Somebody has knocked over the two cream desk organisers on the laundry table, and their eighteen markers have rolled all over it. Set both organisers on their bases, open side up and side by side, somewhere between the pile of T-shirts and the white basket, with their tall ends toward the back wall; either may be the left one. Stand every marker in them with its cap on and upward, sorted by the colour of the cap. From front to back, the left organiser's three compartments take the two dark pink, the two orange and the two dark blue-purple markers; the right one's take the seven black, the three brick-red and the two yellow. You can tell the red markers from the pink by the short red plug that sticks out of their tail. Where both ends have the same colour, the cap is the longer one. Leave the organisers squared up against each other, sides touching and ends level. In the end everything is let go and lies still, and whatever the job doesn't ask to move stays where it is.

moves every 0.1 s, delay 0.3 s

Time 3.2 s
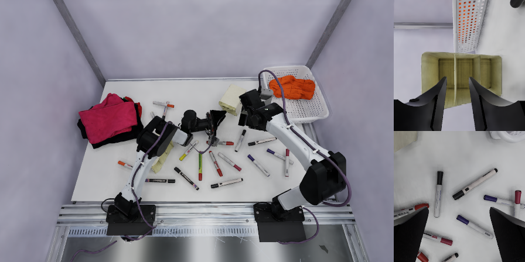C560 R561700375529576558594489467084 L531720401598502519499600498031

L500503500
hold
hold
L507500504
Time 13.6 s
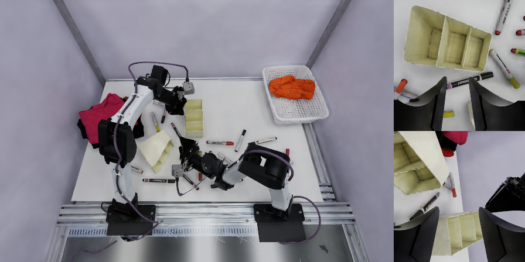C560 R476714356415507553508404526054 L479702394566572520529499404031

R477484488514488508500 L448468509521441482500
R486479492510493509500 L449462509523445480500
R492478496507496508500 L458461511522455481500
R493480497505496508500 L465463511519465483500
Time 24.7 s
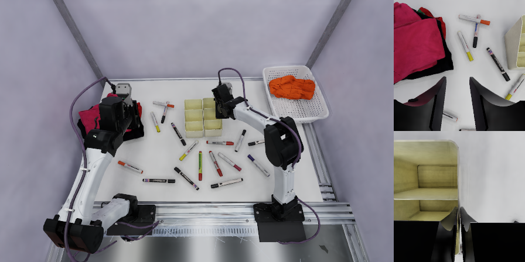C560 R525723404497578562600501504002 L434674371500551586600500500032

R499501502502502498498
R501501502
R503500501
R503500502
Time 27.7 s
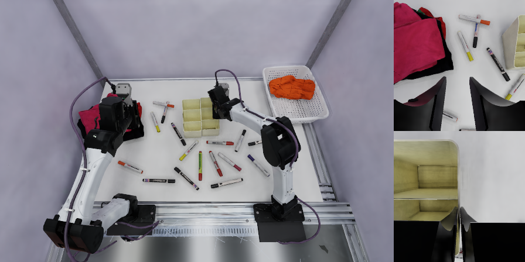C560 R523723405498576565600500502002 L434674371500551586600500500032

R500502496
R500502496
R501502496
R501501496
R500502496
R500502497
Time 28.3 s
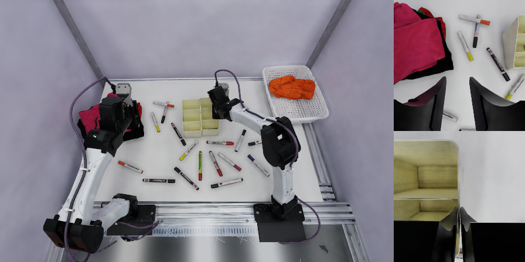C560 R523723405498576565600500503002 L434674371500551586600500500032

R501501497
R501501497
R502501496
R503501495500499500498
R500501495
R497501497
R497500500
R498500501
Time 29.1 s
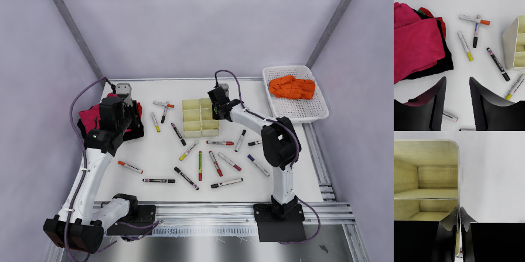C560 R523723404498576565600500503002 L434674371500551586600500500032

R500500502
R500500502
R500500502
R500500503
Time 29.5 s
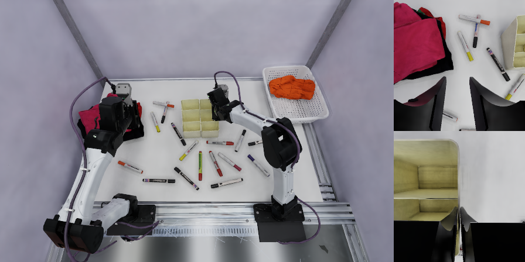C560 R522723403497576565600500504002 L434674371500551586600500500032

R500500502
R500500502
R500500502
R500500502
R500500502
R500500502
R500500502
R500500502500500500524 L504507512498496496500
R500499502500500500524 L508514523496492492500
R500499503500500500521 L515528545491483485500
R500495505 L521535561489475479500
R500482501 L525535572490468473500
R500472496 L525533575491462470500
R512459482500502501500 L524532574491459469500
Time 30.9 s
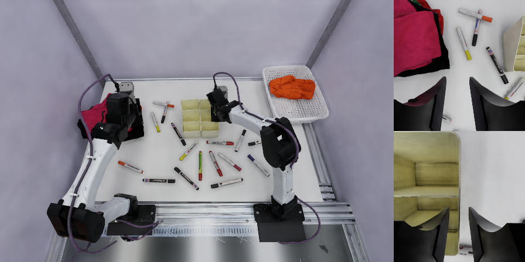C560 R522725402498577564600499505025 L436683377497559580600495508032

R525444471500503501500 L525534572490458468500
R548444462498504502500 L525544565487458468495
R566453456497506503500 L524552558484458468495
R582480452493507502506 L522557548482460470500
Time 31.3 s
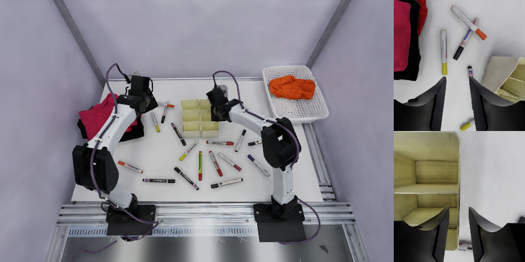C560 R523722400499578562600498505025 L445697401490572569588474540032

R588501452489506500506 L520558540482463471500
R583513453487504500507 L515549522484471477500
R577514454488502501500 L509539509486477482500
R575515456489501502500 L502521497490485489500
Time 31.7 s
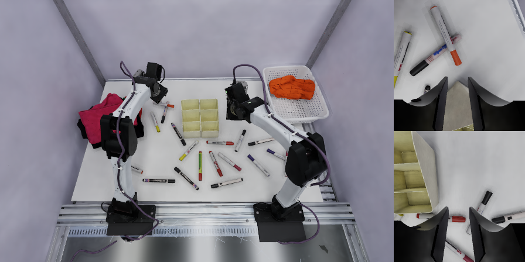C560 R542706389502578563600500497029 L453713424489582556557460571028

R574517456490500503500 L499506495494490493500
R572521458490499503500 L497500494496494497500
R569527458490498503500 L497499495496496498500
R560532462491497503500 L497499495496497499500
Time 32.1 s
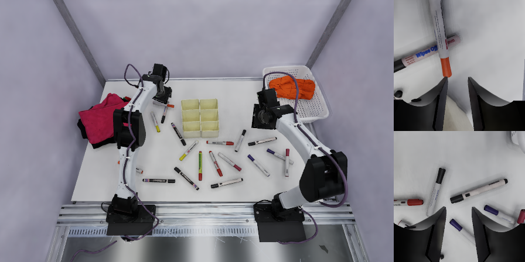C560 R569709377508584553599499487034 L457725429493589545535460585028

R553535466492496503500 L496499495497497499500
R535532476495495503500 L496502495497498500500
R522527486499494503500 L497506495497499500500
R507519496501493503500 L498505496
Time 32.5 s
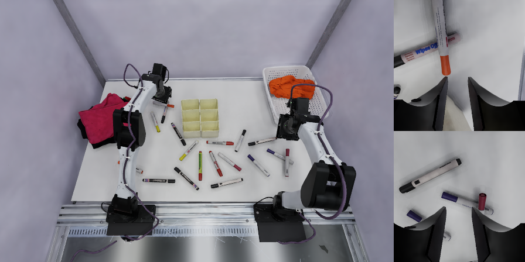C560 R594717366511590543598498479034 L457724429494590544532460586028

R500513500502494503500 L500504497
R497507502502496502500 L500503498
R496506502502497502500 L500503499
R496506500502498503500 L500503499
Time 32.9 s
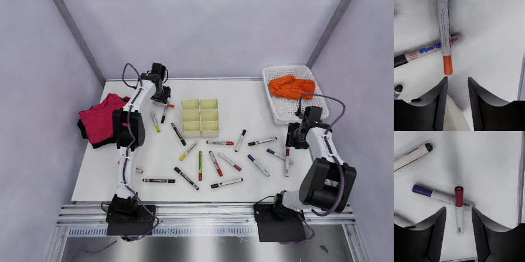C560 R603723360510592538598497481034 L456724428493590542530461587028

R496506500502498503500 L500503499
R496505500501498503500 L500503499
R498503500 L500503499
hold
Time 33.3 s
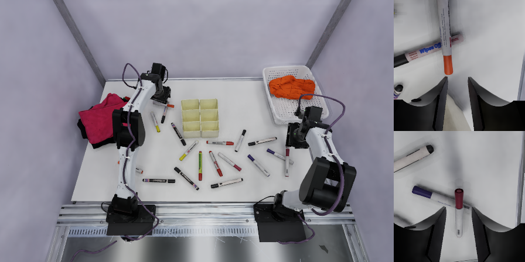C560 R603724360509592539598498483034 L456724428493590542530462587028

hold
L501498502
L501498502
L501498502
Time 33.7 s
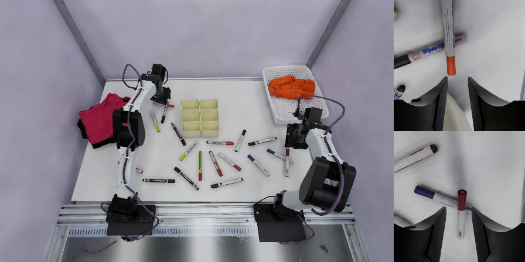C560 R602725361507591540599500484034 L456726427493591541530463588028

R503510500 L497508504501498500500
R506520502500501499500 L494517505501496500500
R506526502 L494524505500496500500
R504526503 L495526504500497500500
R503518505 L496522505
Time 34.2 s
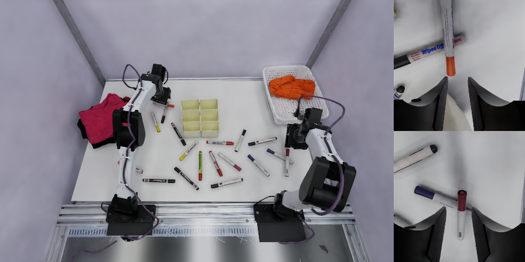C560 R602726361507591540599500484034 L456726428493591541530462588028

R503512507503501499500 L498519504
R503506507 L498512505
R503503506 L498506505
R502500504 L498504504
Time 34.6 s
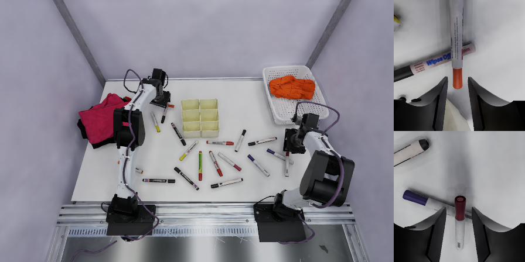C560 R603734359506592539599500483034 L455733427493591540529464589028

R502500502 L498504502
L498504502
L498504501
L498504501
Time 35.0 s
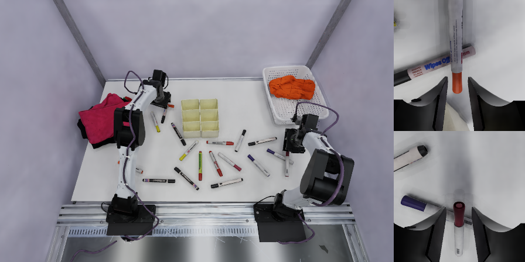C560 R603735361507591540599500483034 L455734428493591541529462588028

L498503501
L498501501
L498499501
L499498501
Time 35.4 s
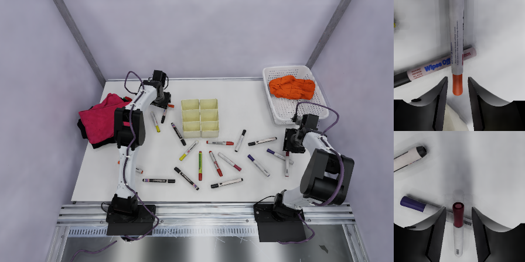C560 R603735361507591540599500483034 L455736428493591541528463588028

L499498501
L499498501
hold
hold
hold
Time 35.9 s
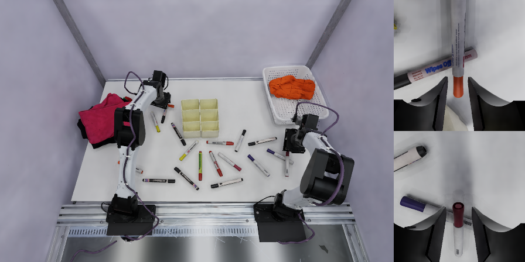C560 R603735361507591540599500483034 L455736428492591541528463589028

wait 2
R500500500500500499466 L500499500501500500473
R500499500500500499466 L501500500501500500473
R500499500500500500479 L500500500501500500484
R499499501500500500487 L500502499500500500489
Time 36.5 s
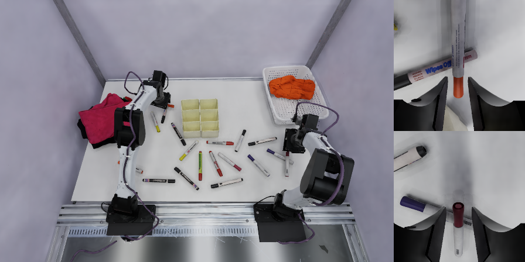C560 R603735361507591540599500483027 L455736428492591541528463589022

R499486500500500500487 L500487498500500500489
R499473500500500500487 L500472498500500500489
R478458501506495495490 L503454477501503503490
R457445502513491489490 L506438458503505505490
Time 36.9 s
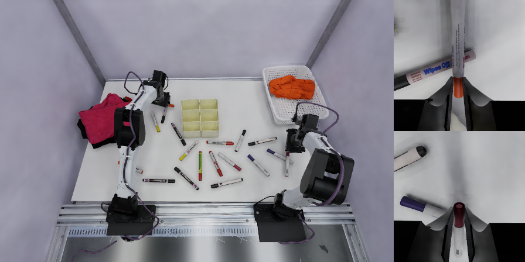C560 R603735361507591540599500483014 L455736429492591541527462588012

R436441500523486484490 L510445428503507507490
R429446497528484482490 L514449413506510507490
R435457496531488484490 L519466409508511507490
R440459505535492486490 L520484414509511506490
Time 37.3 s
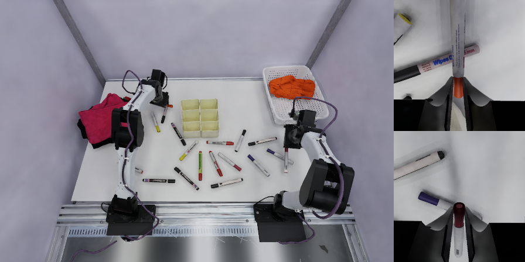C560 R596724363509586549599496490014 L453730422490591540528465589012

R442456514539495492490 L517502420509510507490
R441451520543496498490 L515513422509509506490
R442447525545498506490 L514522432509508505490
R441443528546498512490 L513528442510506504490
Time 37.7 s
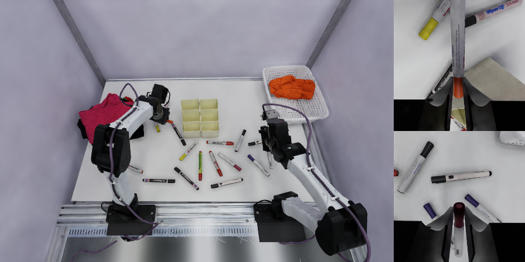C560 R569711361503567575597481513014 L457722391487590542540465585012

R439441531544499519490 L509529469509503502490
R437440532541498523490 L506529489508500501490
R434439534537497528490 L504520506508498499490
R432436534535495532490 L503516509507498499490
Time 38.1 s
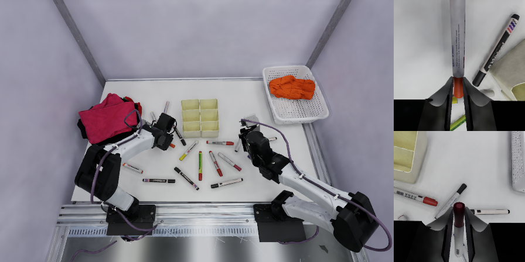C560 R547702366490536593596478518014 L461732365486588546551467579012

R429437536529496530490 L502511505504499499490
R426431538524497528490 L502505502
R429436537519498522490 L501502501
R436452534514500516490 L501502499
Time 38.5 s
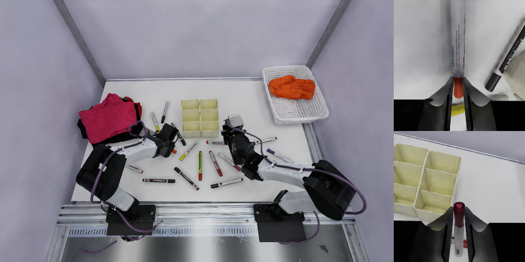C560 R526697376480509598597490521014 L462739364486585550551463577012

R455475525508501509490 L500503497
R468492516504502504490 L500504496
R484495506503502502490 L499504496
R493489502503502503490 L498503498
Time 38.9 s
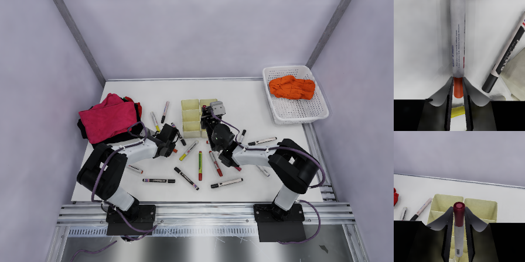C560 R502685388477490597597505524014 L462739366487584552550460577012

R498485500504502503490
R499483500504502503490
R499483500504501503490
R498484500504501503490
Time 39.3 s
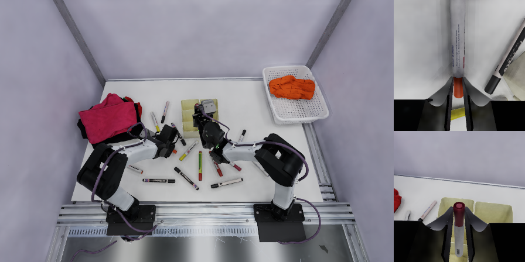C560 R497687391477490597597505523014 L462740365486584552550461577012

R498487500503501503490
R499491499
R499496499
hold
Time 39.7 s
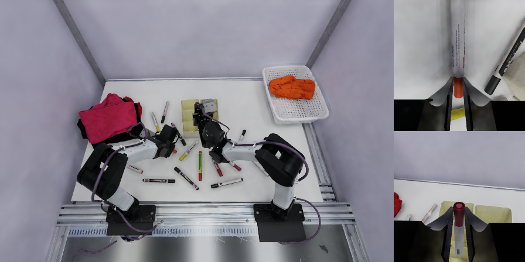C560 R497685391478487597597506522014 L462740365486584552550461577012

hold
hold
hold
R500514500 L500500499500500500517
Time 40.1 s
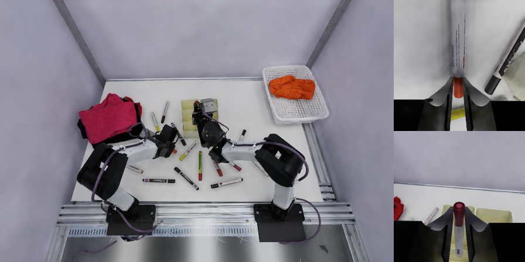C560 R496683391479486597597508522014 L462740365486584552550461577012

R500527500 L500500499500500500517
R500543500 L500499499500500500515
R501557500
R503561498 L500487499
R504556498 L500475499
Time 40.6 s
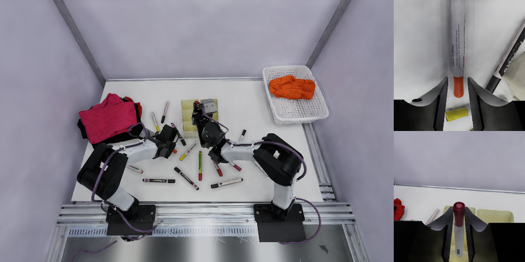C560 R496684392480484597597509522014 L462740365486584552550461577028

R504542497 L490461517496510505500
R504532497 L481446539493518509500
R504518496501499501514 L470451562489530514508
R505509496501499500511 L459469566483538520508
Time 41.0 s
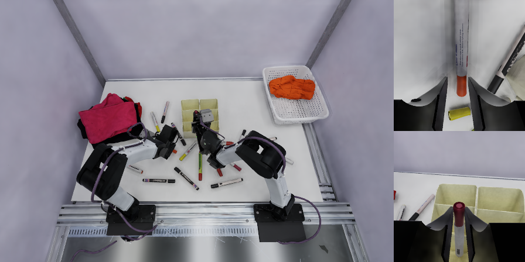C560 R495703392479487597597506522014 L461739364485585550551463577028

R505505496500499499509 L459501554477543523506
R504507497 L464517545475545522500
R505499493 L475519530479538516500
R506489489 L483516520485530511500
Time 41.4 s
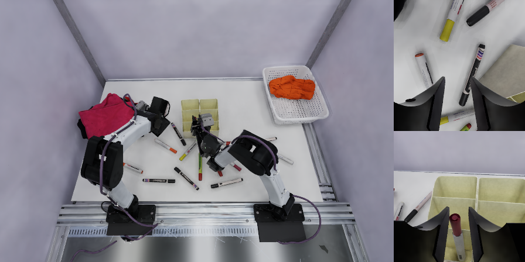C560 R495707392480485597597508522025 L452724387484585550569473568035

R514482480492498495500 L492506507491520505500
R521476473486497492500 L497498502495513502500
R530482470479495488500 L500493502498508499500
R534495472473494486500 L500491504499505498500
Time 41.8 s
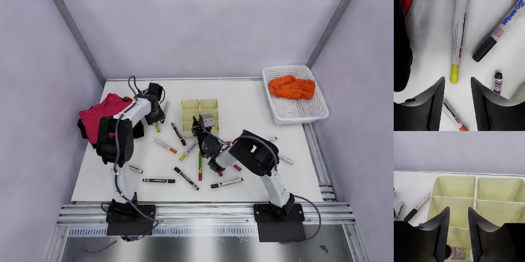C560 R497706391479486597597507522024 L444732399482591538589499545036

R537521473465493480506 L501492504500503497500
R540544473459491475506 L501492504500502497500
R547559471454490472508 L501493504
R550558467451489471500 L500496502
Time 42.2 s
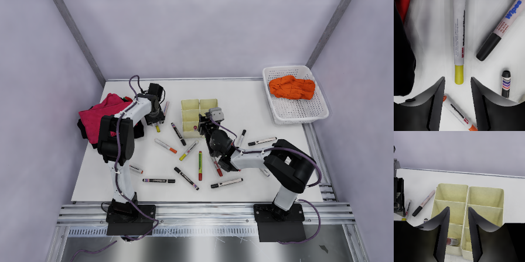C560 R504690382475496597597507525024 L443733398483591537592502538036

R556554462447488472505
R560552456444488472500
R565557451440487471500
R567560445439486470500
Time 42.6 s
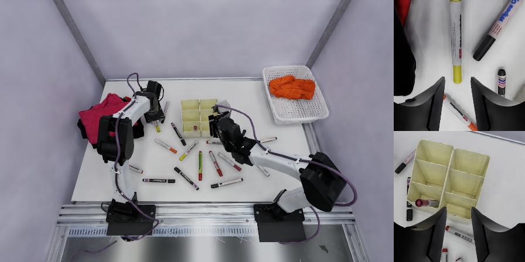C560 R517697378472535589595495532033 L443731399485592537593500537036

R567564442437485469500
R568566439436484469500
R564560440439485472500
R559553443444486475500
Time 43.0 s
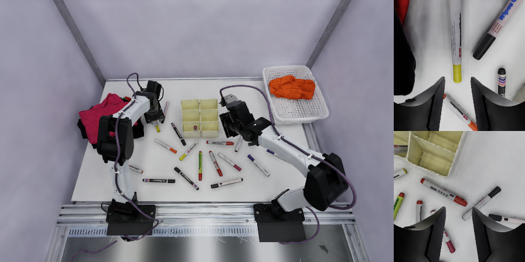C560 R534707373480577560590490542035 L443731399486592537593500537036

R546539452455489481500
R534528460465491485500
R522512471477495491500
R513501479485497495500
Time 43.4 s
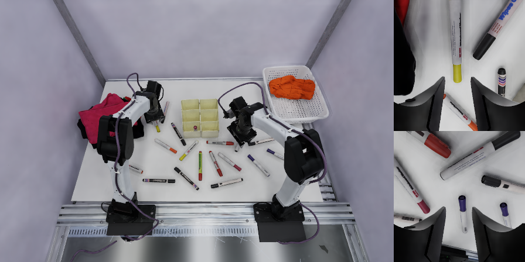C560 R551727363501599511582493557035 L443731399486592537593500537036

R510495484490499497500
R509494486492500498500
R509496485492501498500
R508496485492501498500
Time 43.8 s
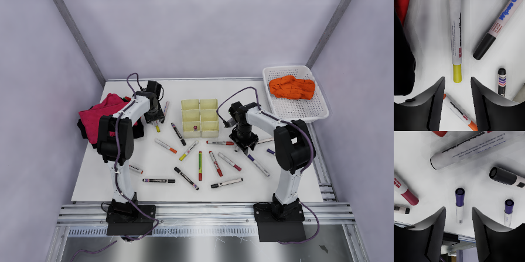C560 R556733358509599493578497563035 L443731399486592537593500537036

R507496486492501498500
R505497488494501498500
R503498492496501499500
R502500494
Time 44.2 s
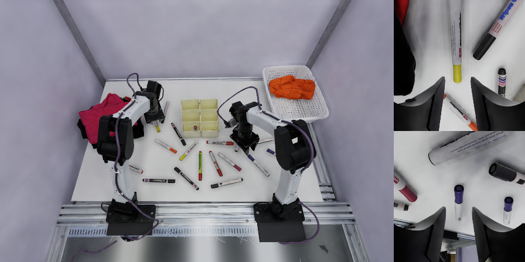C560 R557733357510599491578498563035 L443731399486592537593500537036

R501501497
hold
hold
hold
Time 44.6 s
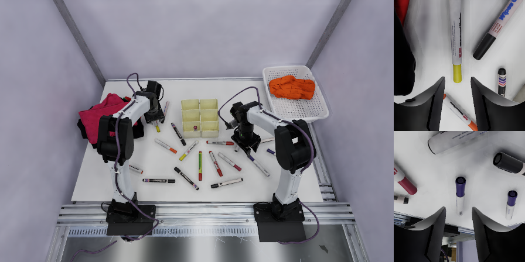C560 R558732355511598487578499563035 L443731399486592537593500537036

R501511501 L499510500
R503521502 L498521500500498500500
R503528501 L498527500
R502531501 L498532498
R499525503 L499526498
R498520506503499501500 L499519500
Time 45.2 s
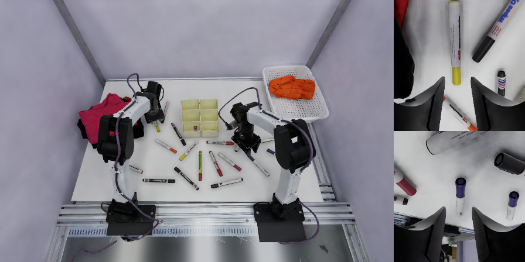C560 R559734354512598485578500562035 L443733400485592537593500537036

R498513506503499501500 L499511501
R499508504 L499507500
R499506502 L499505499
R500504501 L499505497
